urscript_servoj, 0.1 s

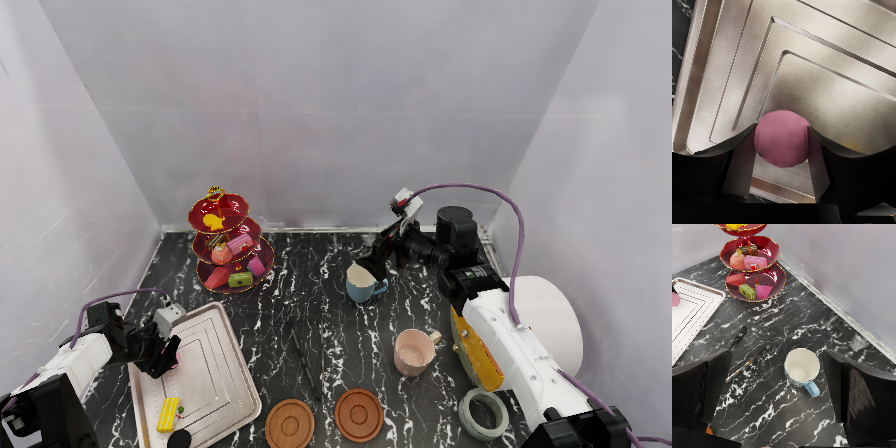R joints 12 88 81 -9 -40 -10, 424 -114 311, 60 77 -22, 79 -62 -1, 94. L joints 27 91 51 -34 31 58, 297 385 34, 45 -34 -82, -60 -80 0, 45. Camera -52 -33 857, 70 0 -71, 0 -100 0
servoj([0.2103, 1.5381, 1.4143, -0.1584, -0.6931, -0.1719]) # right
rq_move(2) # right
servoj([0.4718, 1.5849, 0.8921, -0.5868, 0.5421, 1.0205]) # left
rq_move(133) # left

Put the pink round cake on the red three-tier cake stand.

rq_move(1) # right
servoj([0.4705, 1.5675, 0.9063, -0.6262, 0.5238, 1.0253]) # left
rq_move(255) # left
